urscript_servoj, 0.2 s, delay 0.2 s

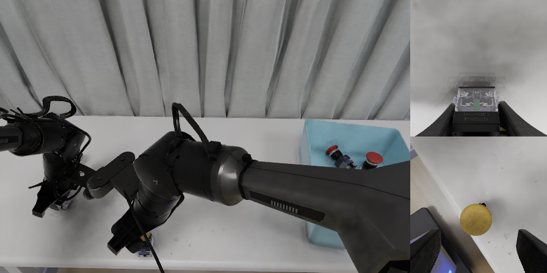R joints 55 116 -89 1 48 -1, 276 90 112, 21 28 -94, 81 -58 1, 72. L joints -9 121 -77 25 53 74, 395 315 26, 8 35 -93, -98 17 -2, 36. Camera 4 -11 556, 75 -1 -66, -1 -100 1
servoj([0.9525, 2.0276, -1.5610, 0.0100, 0.8415, -0.0226]) # right
rq_move(72) # right
servoj([-0.1499, 2.1158, -1.3391, 0.4449, 0.9301, 1.2975]) # left
rq_move(165) # left

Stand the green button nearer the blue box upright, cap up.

rq_move(73) # right
servoj([-0.1486, 2.1168, -1.3401, 0.4369, 0.9354, 1.3024]) # left
rq_move(99) # left
